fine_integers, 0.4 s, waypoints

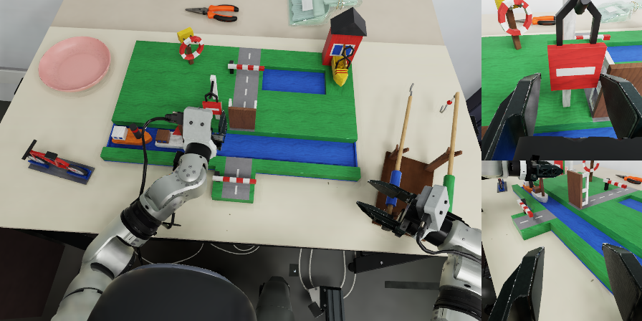R 277 -252 130, 49 86 -13, 87 -50 -1, 44. L 432 60 116, 98 -7 -19, -8 -100 0, 47. Camera 79 -37 660, 42 4 -91, 9 -100 0
27685,-25169,13036,-17014,-9765,-14857,4367,43151,6037,11600,23906,-969,19650,4718

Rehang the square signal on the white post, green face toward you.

27685,-25178,13021,-17020,-9778,-14855,4488,43653,5892,11582,23833,-1057,19702,4718
